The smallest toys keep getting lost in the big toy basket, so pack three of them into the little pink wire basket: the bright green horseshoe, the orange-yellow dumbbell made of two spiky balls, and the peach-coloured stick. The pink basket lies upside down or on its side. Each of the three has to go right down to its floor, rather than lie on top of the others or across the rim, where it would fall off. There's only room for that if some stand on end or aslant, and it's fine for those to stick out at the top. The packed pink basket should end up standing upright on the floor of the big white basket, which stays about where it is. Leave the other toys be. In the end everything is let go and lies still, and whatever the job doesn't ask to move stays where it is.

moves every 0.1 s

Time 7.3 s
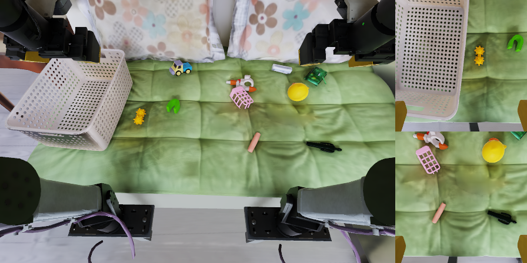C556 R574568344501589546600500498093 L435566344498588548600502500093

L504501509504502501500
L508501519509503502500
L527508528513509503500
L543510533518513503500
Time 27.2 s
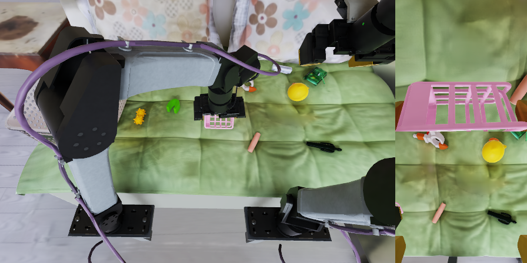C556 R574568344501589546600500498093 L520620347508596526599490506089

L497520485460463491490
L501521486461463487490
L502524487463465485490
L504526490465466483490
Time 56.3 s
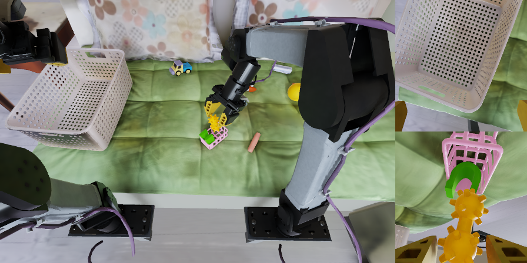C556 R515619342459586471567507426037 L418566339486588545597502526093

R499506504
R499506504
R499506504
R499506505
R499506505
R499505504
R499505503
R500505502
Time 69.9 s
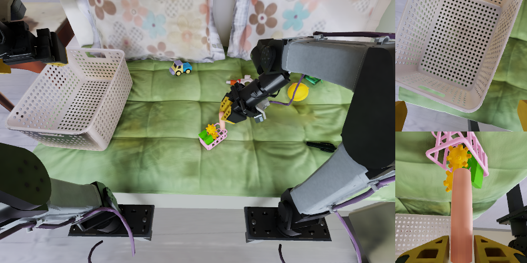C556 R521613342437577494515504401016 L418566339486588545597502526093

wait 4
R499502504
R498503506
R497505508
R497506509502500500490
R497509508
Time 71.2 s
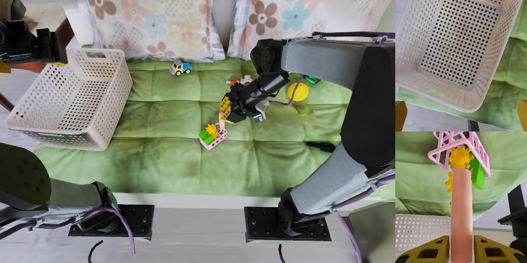C556 R521614342437577494514504401016 L418566339486588545597502526093

R498510504
R498509504
R498509504
R499508503
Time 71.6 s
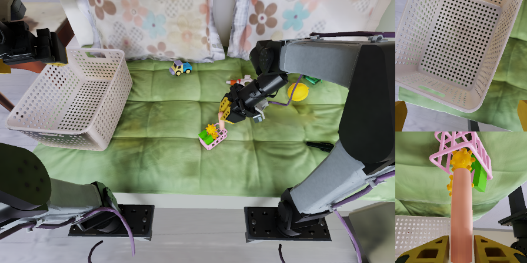C556 R520615343437577494514504401016 L418566339486588545597502526093

R499505501
R499503500
hold
hold
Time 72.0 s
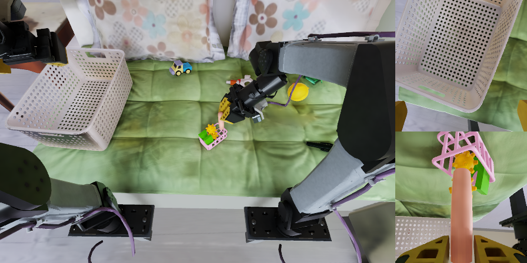C556 R520616344437577494514504401016 L418566339486588545597502526093

hold
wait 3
R500505499
R499509499501500500490
R500511500
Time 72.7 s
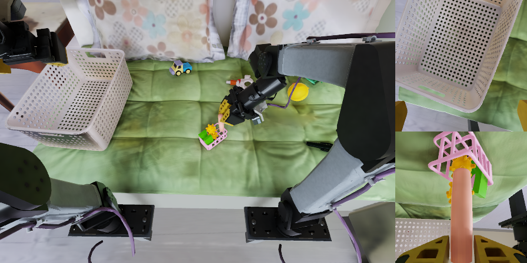C556 R521618343437577494514503401016 L418566339486588545597502526093

R500510502
R500509504
R501509504
R502510504
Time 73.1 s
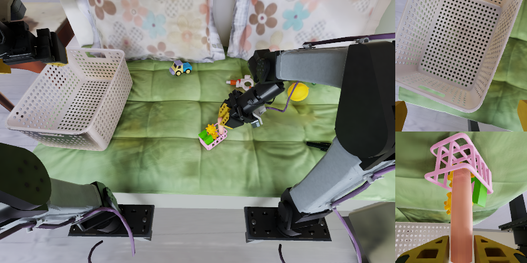C556 R521621343437577494514503401016 L418566339486588545597502526093

R502510504
R502510504
R502506504
R502505503
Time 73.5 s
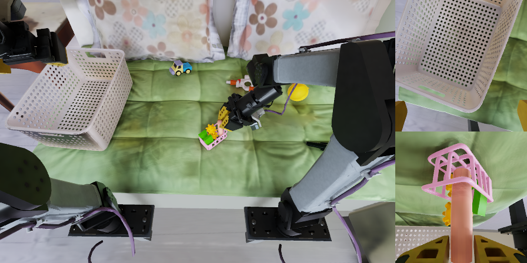C556 R521624343437577493515503401016 L418566339486588545597502526093

R503505503
R504507502501500500490
R504507502
R503505502
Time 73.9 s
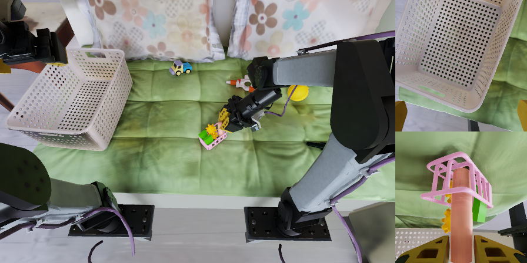C556 R521627342437577493515503401016 L418566339486588545597502526093

R502502502
R502500503
R502499503
R502500502
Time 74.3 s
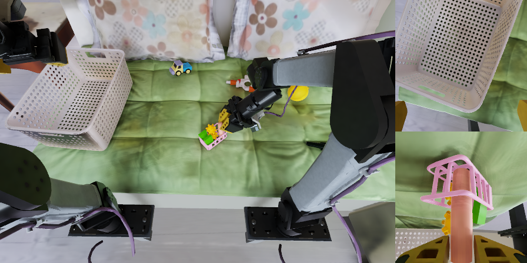C556 R521627343437577493515504401016 L418566339486588545597502526093

R502499502
hold
hold
hold
hold
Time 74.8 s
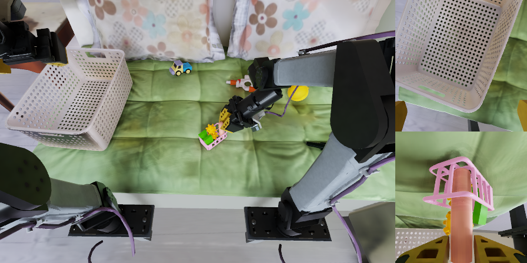C556 R522627343437577494515504401016 L418566339486588545597502526093

R500500501500500500514 L500499500500500501485
R500500501500500500513 L500499500500500501485
R500500501500500500511 L500500500500500500492
R500499501
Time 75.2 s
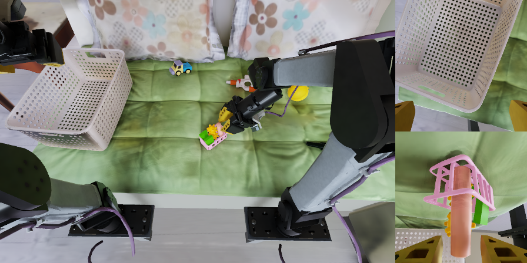C556 R522627343437577494515504401028 L418566339486588545597502526079

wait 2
R503493498500502499500 L504503503501502501500
R507486496500503498500 L509507506503505501500
R513474494502503497500 L525517507504511501500
R517462492505503495500 L541520507507516501500
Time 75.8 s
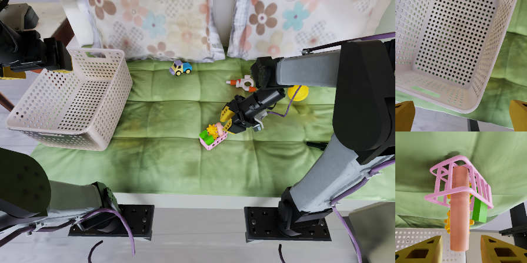C556 R524625343437578495513504401028 L422572339490589544598501520079

R528447503517493490500 L559524507510523501500
R536438514528483485500 L568525508512525500500
R547438519536472479500 L573528510512527498500
R554443515539466474500 L574529513512526497500
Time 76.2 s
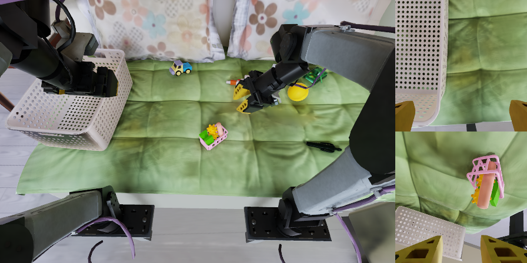C556 R534606351445583512527531409028 L446584338505588548599501489079

R558447504537462468500 L575529514512526495500
R560448498536459464500 L576529514513526494500
R560447491533457460500 L577527514513525493500
R561446486530456457500 L579526515513525492500
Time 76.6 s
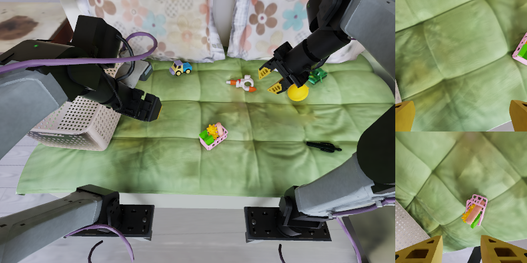C556 R551590354464589528567545441028 L470598337523586546591498458079

R559446479526457454500 L581527515512525491500
R558447474523458453500 L581531514511525490500
R550453472518464456500 L578536510507525491500
R543458472514469460500 L575537507506524491500
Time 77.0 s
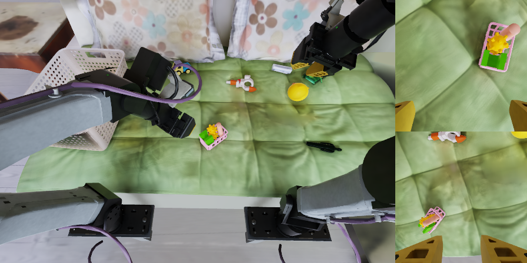C556 R567575349486591540595523480028 L493613337538584539575496434079

R530468478509477469500 L562534506504521493500
R522476484507484477500 L551532503503518494500
R514484490504491484500 L533523501503513496500
R510488493504496489500 L522517499502509497500
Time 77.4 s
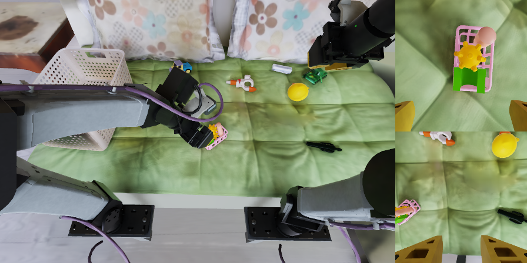C556 R572571346495591542600506498028 L505625337544584531565494424079

R507488495504499492500 L514508499502506497500
R506487496505500494500 L510503500502505497500
R506487496505501494500 L508501499502504497500
R505487496505501495500 L507501498501504498500
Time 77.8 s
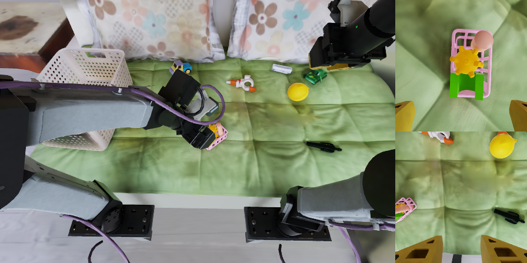C556 R572570345497591542600503499028 L507626337545584531564494423079

R505488497504501496500 L506502498501504498500
R503491498503501497500 L506502498501504498500
R502497500 L505502498501503499500
L504502498
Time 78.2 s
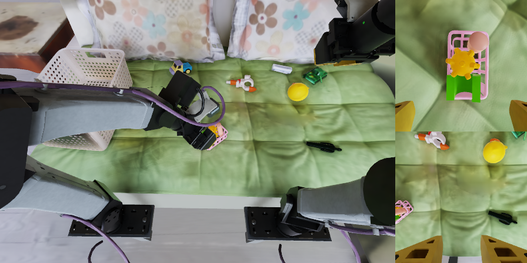C556 R574567344501589546600500498028 L508626337547583530562494422079

L502500499
R499502501
R499502501
R499502501
R499502501
hold
R499502501
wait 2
L505502501504501501500
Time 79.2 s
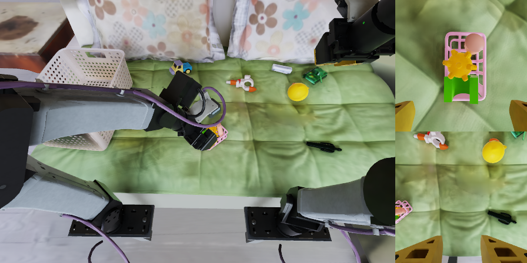C556 R574567344501589546600500498028 L508626336548583530561494421079

L510504501507502503500
L512513503507501503500
L510520509506500503500
L506524513505498502500
